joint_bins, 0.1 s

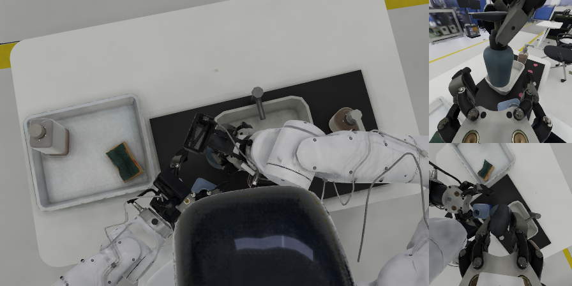R joints -27 -46 20 -132 -27 22 72, 313 -17 286, 27 46 -84, 86 -51 0, 38. L joints 89 -44 -34 -114 68 9 17, 285 14 224, 64 -77 -6, -77 -64 1, 100. Camera 160 20 1348, 15 -2 -99, -16 -99 0

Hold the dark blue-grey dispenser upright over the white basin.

133 129 123 128 132 130 123 0 122 118 129 133 129 127 122 178
